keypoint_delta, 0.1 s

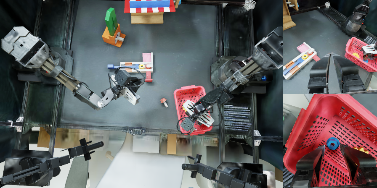R 260 1017 53, -3 96 -28, -71 18 68, 34. L 0 837 211, 73 43 54, 66 -24 -71, 0. Camera 1048, 0 98 18, 100 0 0

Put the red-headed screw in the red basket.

R500500500497501503503499497 L474445521511490490507498496
